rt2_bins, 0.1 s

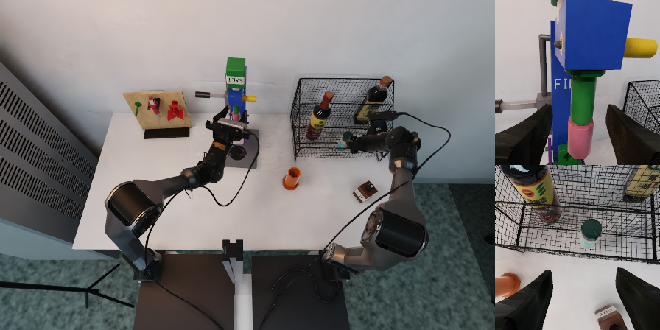R 355 -384 221, 50 6 -86, 12 -99 0, 64. L 431 25 282, 95 -32 3, -32 -95 2, 52. Camera -110 0 965, 46 -2 -89, 0 -100 2

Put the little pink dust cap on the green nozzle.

0 128 128 128 128 128 128 89 128 128 128 128 129 128 121
